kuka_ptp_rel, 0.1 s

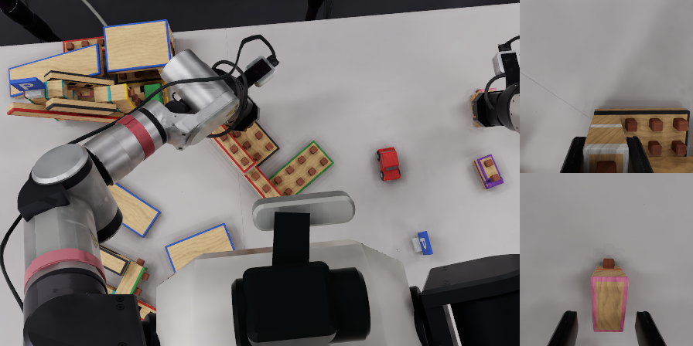R joints -30 -68 43 -68 -75 38 -87, 344 -470 71, 26 0 -97, 1 -100 0, 48. L joints -63 25 -61 -65 -129 -57 -87, 399 35 78, 15 -22 -96, -81 -58 0, 31. Camera 82 21 1224, 15 -2 -99, -10 -100 0

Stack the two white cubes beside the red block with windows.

R: GRIP(48.4)
L: PTP_REL {A1 0.01, A2 -0.16, A3 -0.04, A4 0.32, A5 0.01, A6 0.17, A7 0.13}
L: GRIP(0.0)
